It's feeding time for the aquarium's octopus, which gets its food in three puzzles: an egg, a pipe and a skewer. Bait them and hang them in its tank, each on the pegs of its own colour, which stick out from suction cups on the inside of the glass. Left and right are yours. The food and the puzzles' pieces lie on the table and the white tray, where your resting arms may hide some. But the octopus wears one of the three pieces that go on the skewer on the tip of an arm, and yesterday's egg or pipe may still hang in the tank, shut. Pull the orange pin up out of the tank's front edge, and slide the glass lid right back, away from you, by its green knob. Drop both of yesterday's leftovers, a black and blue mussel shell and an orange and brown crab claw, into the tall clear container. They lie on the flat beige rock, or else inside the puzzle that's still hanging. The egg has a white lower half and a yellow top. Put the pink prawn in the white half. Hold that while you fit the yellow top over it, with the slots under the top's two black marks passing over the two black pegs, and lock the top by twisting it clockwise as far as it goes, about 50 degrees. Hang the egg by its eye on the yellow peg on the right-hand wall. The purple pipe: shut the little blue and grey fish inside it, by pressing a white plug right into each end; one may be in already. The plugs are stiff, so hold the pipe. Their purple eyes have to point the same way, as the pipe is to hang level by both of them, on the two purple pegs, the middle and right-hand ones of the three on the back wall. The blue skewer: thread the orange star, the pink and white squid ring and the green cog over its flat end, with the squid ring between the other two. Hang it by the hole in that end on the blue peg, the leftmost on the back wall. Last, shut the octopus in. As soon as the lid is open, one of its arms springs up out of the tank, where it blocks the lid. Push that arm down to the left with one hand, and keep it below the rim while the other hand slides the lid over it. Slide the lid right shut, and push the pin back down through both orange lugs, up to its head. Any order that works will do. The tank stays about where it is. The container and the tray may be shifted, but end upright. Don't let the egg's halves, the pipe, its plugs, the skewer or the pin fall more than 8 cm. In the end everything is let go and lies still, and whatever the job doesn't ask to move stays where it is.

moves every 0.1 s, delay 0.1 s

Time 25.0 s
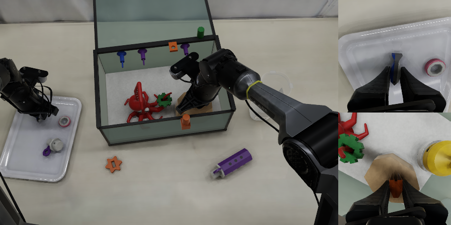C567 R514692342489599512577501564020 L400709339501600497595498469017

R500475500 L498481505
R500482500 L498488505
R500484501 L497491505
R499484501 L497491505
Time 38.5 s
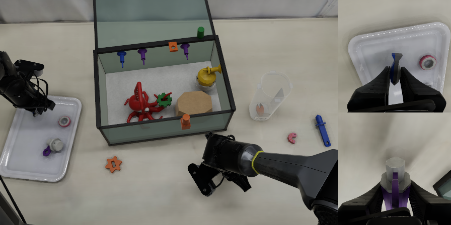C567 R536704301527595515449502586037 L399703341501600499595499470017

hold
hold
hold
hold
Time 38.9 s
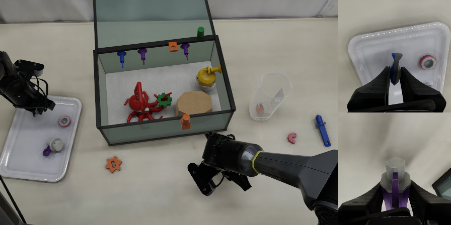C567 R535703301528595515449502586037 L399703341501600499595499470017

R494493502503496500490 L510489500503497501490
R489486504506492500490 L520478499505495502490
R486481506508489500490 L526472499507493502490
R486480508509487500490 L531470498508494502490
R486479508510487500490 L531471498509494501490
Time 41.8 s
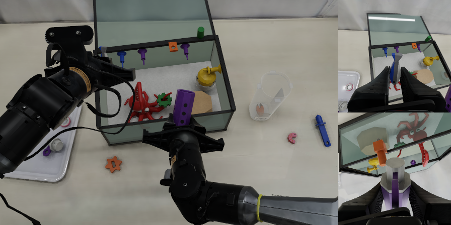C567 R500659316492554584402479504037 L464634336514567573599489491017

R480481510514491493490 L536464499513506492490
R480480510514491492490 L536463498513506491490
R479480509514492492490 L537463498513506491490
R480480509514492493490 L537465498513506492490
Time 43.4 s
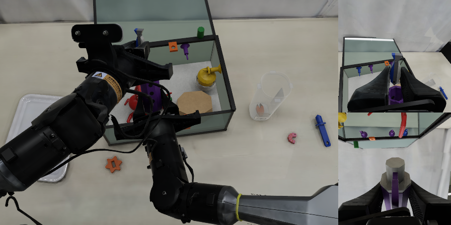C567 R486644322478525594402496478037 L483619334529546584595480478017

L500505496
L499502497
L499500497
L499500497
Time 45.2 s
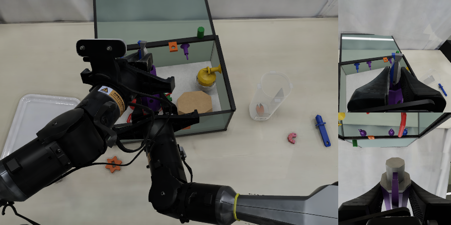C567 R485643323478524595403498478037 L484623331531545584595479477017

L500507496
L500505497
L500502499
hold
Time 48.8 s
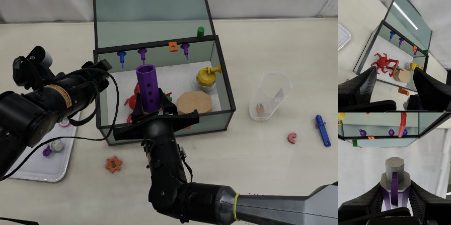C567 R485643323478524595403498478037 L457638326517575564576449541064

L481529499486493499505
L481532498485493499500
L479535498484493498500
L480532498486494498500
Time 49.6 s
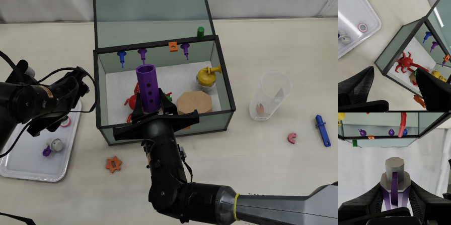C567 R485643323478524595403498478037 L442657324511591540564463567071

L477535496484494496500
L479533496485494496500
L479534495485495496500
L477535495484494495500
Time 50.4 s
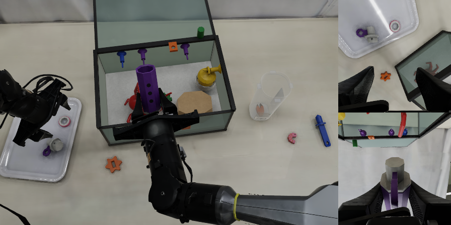C567 R485643323478524595403498478037 L426677321515598512550482584071

L476536493486496492500
L476535494487497492500
L477532497489497492500
L483522499492498494500
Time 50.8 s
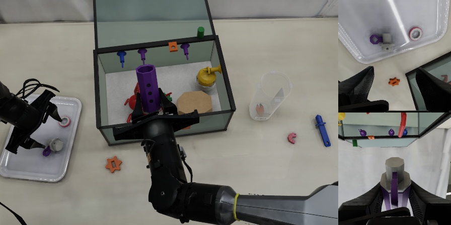C567 R485643323478524595403498478037 L417690318523597497545493589071

L486519499494499494500
L488516499495499495500
L489516500496499495500
L490514500496499495500
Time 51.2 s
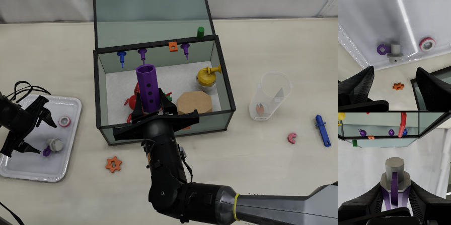C567 R485643323478524595403498478037 L412696317528595490543497590071

L492512500497499496500
L494509500497499496500
L495508500498499497500
L495507501498499497500
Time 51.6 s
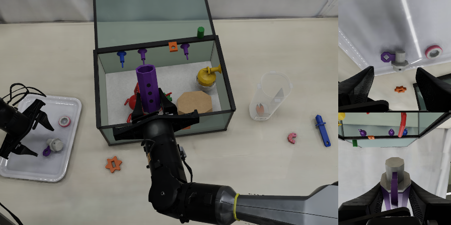C567 R485643323478524595403498478037 L409700316531594486543499591071

L496508501498499497500
L495508501498499497500
L497505501
L499503501
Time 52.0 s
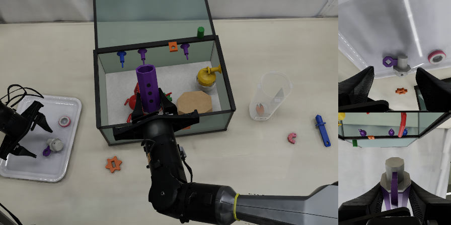C567 R485643323478524595403498478037 L407702316533593485542500591071

hold
hold
hold
hold
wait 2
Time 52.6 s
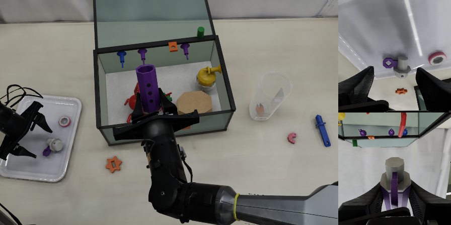C567 R485643323478524595403498478037 L407703316534593484542500591071

hold
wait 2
L503508499
L505517497
L507522497
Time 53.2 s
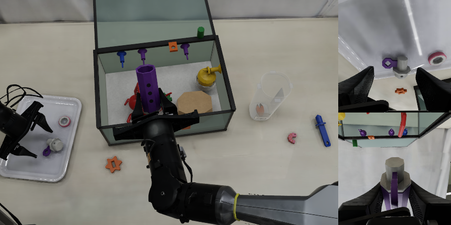C567 R485643323478524595403498478037 L407704316535592485541500591071

L508525495
L508521496
L507517497
L505510497
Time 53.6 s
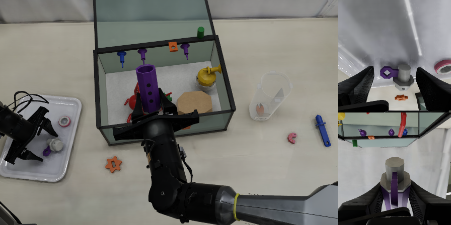C567 R485643323478524595403498478037 L409710315535592485541499591071

L503506498
L502503498
L502503497
L502503498
L502503498
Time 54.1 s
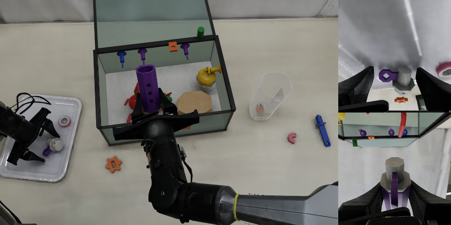C567 R485643323478524595403498478037 L409712315535592485541499591071

L502502498500501500460
L502501498500501500460
L501501499500501500460
L501501499500500500460
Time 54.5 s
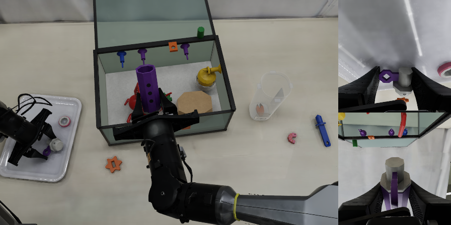C567 R485643323478524595403498478037 L410712315535592485541499591050

L501500499500500500460
L501500499499500500460
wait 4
L500490499
L500480499
L500472499
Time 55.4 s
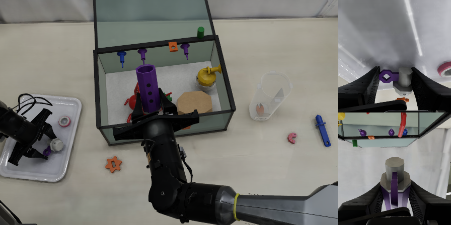C567 R485643323478524595403498478037 L410711315535592485542499591050

L499466499
L497474501
L495483503
L495490504
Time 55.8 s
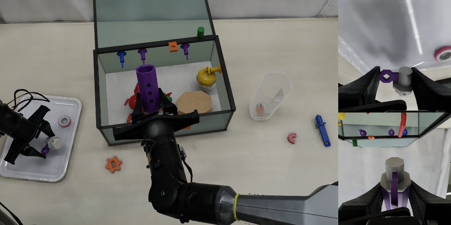C567 R485643323478524595403498478037 L412705314537592484541500591050

L495492504
L494492504
L494492504
L495494503
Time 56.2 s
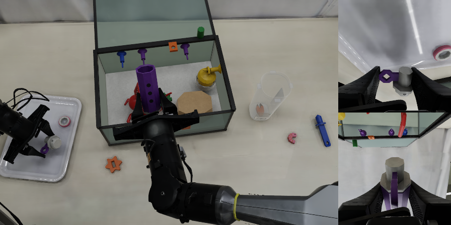C567 R485643323478524595403498478037 L411704314536592484541500591050

L497496502
L499498501
hold
hold
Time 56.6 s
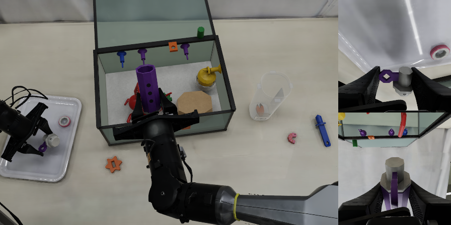C567 R485643323478524595403498478037 L411702315535592484542500591050

hold
R509504498494504504490 L507500497504507502490
R518508497489508509490 L515499494508514505490
R525510495485511512490 L521500491511519507490
R529510495483513514490 L524501490511521507490
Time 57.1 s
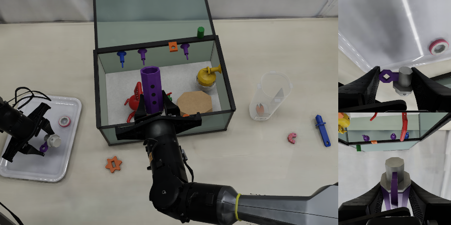C567 R488645322481529594402493482037 L413701314531594486548497587050

R530511495483514514490 L523502491512521507490
R530512495483514515490 L522502492512521507490
R529513495484515515490 L520502492511522506490
R529514495485515514490 L520502492511522506490
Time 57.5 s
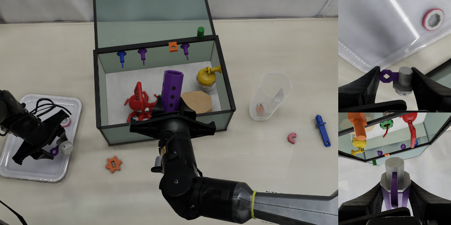C567 R496648321489544589403476500037 L421700311521597492568491573050

R528517495485516513490 L519502492511522506490
R528518494485517513490 L519502492511522506490
R528519493486518513490 L518502493510523506490
R528518493486518512490 L518502493510523505490
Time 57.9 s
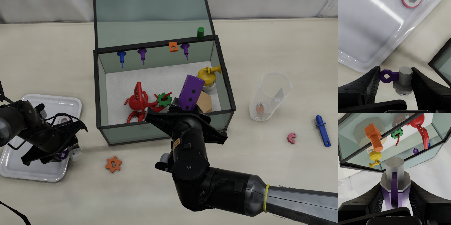C567 R504653320498557582409465522037 L428700308514599498584489553050

R528519493487519511490 L517502493510523505490
R528520493487519511490 L517502494510523505490
R527521492487520511490 L517502494510523504490
R527521492487520510490 L517502494510523504490
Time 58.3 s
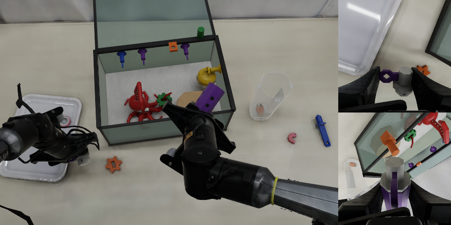C567 R513658319507568573420460545037 L434700306509599506595490529050

R527522491487521509490 L517502494510523504490
R527523491487521508490 L517502495509523504490
R526524490488521507490 L517501495509524504490
R526524489488522507490 L517501495509524504490
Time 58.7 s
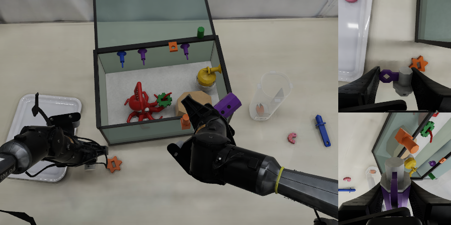C567 R521664318516578560437461567037 L440700304507599513600492503050

R525526489488522506490 L517501494510524503490
R524527489488522505490 L517501494510524503490
R521528488488522504490 L517501494509524503490
R519529487488523503490 L517501495509524503490
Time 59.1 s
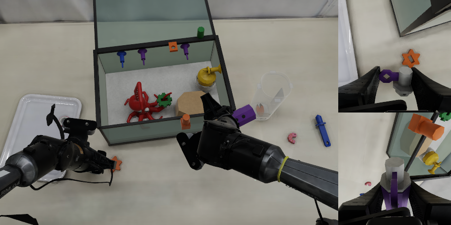C567 R529671316523586546458466584037 L445699302508598521597497477050

R517529487488523503490 L517501495509524503490
R516528486489524503490 L517501494510524502490
R514526486490524503490 L518500494510524502490
R512524486491524503490 L518500494510524502490
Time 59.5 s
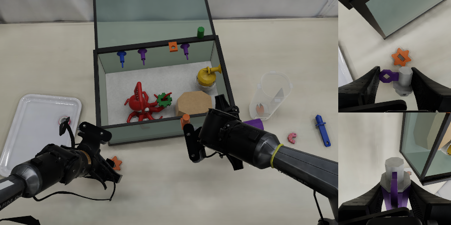C567 R534678313530591530482475595037 L451699301511596527588504452050

R510522486491524504490 L518500494509524502490
R509521486491524504490 L518500494509524501490
R507518487492523505490 L518500494509523501490
R505514488493521504490 L516499494508520500490
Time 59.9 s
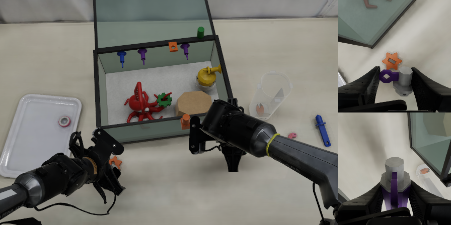C567 R537684311532594514508483598037 L456699299516593532572511432050

R503511490495518504490 L514499495507517500490
R501508492496511502490 L509500496505511500490
R500507494497510502490 L508501496504509500490
R501507494496510502490 L508501496504509499490
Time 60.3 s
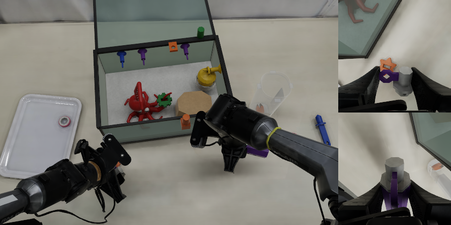C567 R538686309531595505525487596037 L460698298520591535559517421050

R501507494496512503490 L510500496504511499490
R500507494496512503490 L511500495504512499490
R499506494497510503490 L509500496504510499490
R499504495498507502490 L506501496502506499490
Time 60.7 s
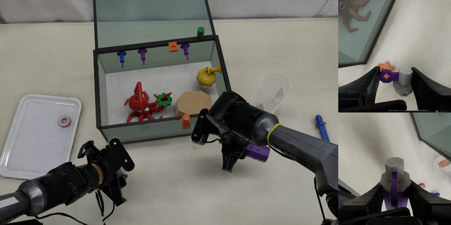C567 R539688308529596499535490593037 L462698297523590536550521416050

R499503496498504501490 L504501497
R499503497498502501490 L502501498
R499503497 L502501498
R499503497 L502501498
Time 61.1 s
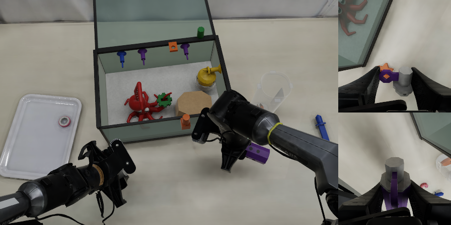C567 R539688307529596497538491592037 L463698297524590536547522415050

R499503498 L502501498
R500502499
hold
hold
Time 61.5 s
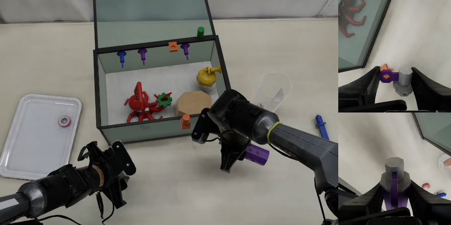C567 R539688307528596496540492592037 L463698297525589537546522414050

hold
hold
R500503497499508502490 L506500497503507500490
R500505495498516503490 L512499495505514500490
R500506494496521505490 L517497493508520500490
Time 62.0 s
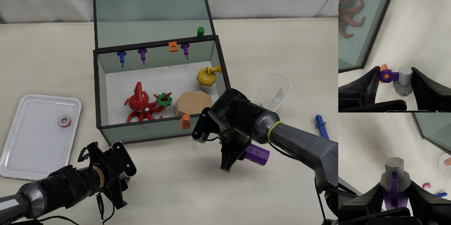C567 R539689306526596493545494589037 L465698296528589537543523413050

R500506494496523505490 L519496493509524501490
R500505494496524505490 L520496493510525501490
R499504494496524505490 L520496492510525500490
R498504493495524506490 L520497491510525500490
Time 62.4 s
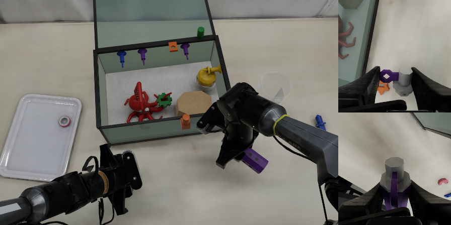C567 R539690305519597484565500576037 L471697294536585538524530408050

R498504493495523506490 L520497491509525500490
R497503493495523506490 L521497490509526500490
R497503494495523506490 L521498489509525500490
R496502495496523506490 L522497488509525499490
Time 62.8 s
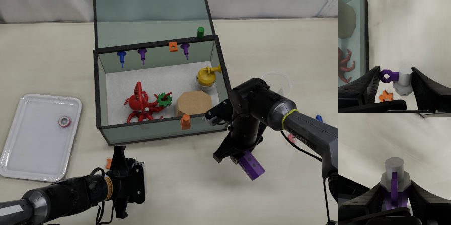C567 R539691303508596474582509556037 L478695292547581535499540409050

R495501496496523507490 L522497489509524499490
R495501497496523507490 L523496489509525498490
R494499497496523508490 L524496489509525498490
R493498497496523508490 L526494489509525497490
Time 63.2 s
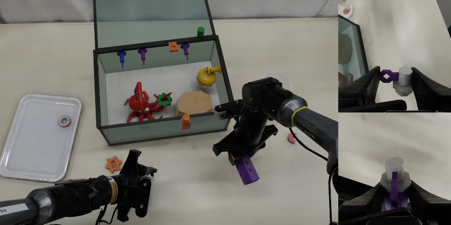C567 R538692301494594467593517532037 L484694288557577529478548415050

R493498498496523508490 L527492490510525496490
R492497498497523509490 L527492489510525495490
R492497499497523509490 L527492489509525495490
R491497499496523510490 L527492488509525494490
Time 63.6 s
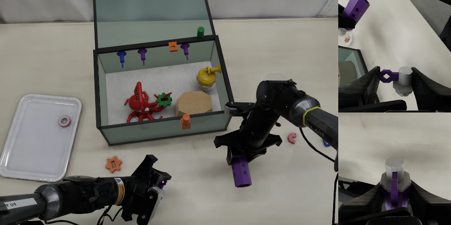C567 R537692300477591465596526506037 L492692284567572520460557428050

R490497499496523510490 L527491488509525494490
R489497499496522510490 L526491488509524493490
R489498499496522510490 L526491489509524493490
R489498499496522509490 L526491489509524492490
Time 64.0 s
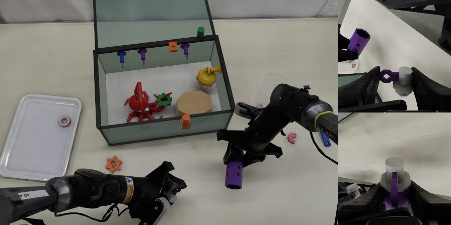C567 R534692299460585466591535479037 L501689280575566507447566446050

R489498499495522509490 L525491489508524492490
R492497500497515506490 L525491488508523492490
R495497501500508504490 L524491488508523491490
R498497501501503502490 L524491489508523491490
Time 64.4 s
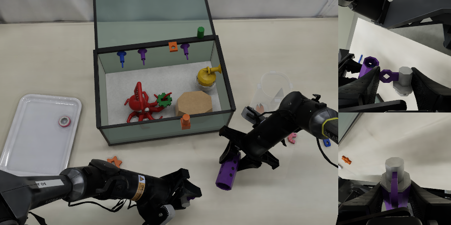C567 R531692298447579471582540459037 L509686276581559492442574466050

R499498501 L523491488508523490490
R500498501 L523490488507523490490
R500498500 L522491487507523489490
L515494490505516493490
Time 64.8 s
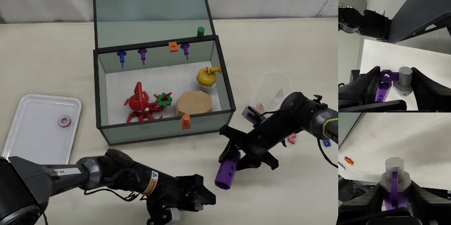C567 R531692299445579472581541457037 L518683273583550474446583488050

L514495492505515493490
L514496494504514493490
L513496496504513494490
L509498500503509496490
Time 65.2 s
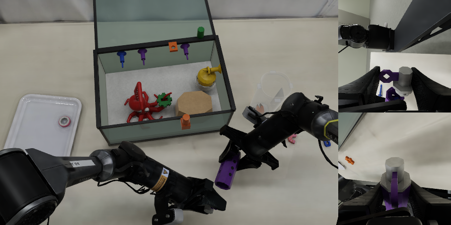C567 R531692298445579472581541458037 L522681271582545464452588499050

L507501504502505498490
L506502507502503499490
L506503509
L505503510
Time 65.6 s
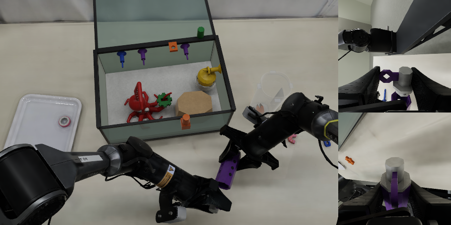C567 R531692299445579472581541458037 L524681271581544461453588502050

L505503510
L503502509
L502502506
L501501504
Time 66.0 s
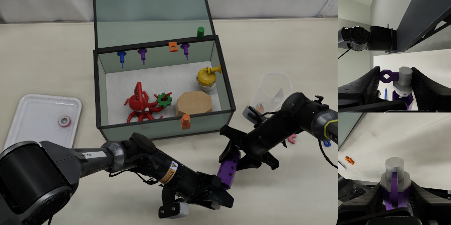C567 R531692299445579472581541458037 L525681273581544461453588503050

L501501503
L501501503
L501501503
L500501503
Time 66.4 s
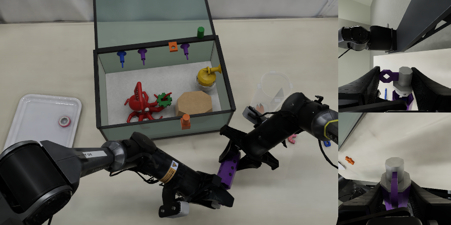C567 R531692299445579472581541458037 L525681273581544461453588503050

L500501502
hold
hold
hold
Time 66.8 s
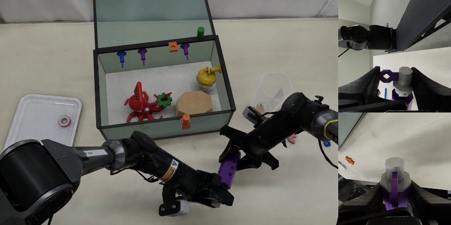C567 R531692299445579472581541458037 L525681274581544461453588503050

hold
L500500501
L501500502
L501500503499499499490
L501500503
L501500502
L501500502
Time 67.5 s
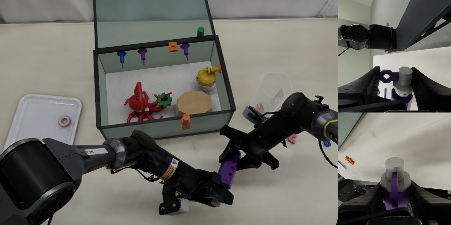C567 R531692299445579472581541458037 L525682274581544461453588502050

L501499502
L501499502
L502499503
L503500504
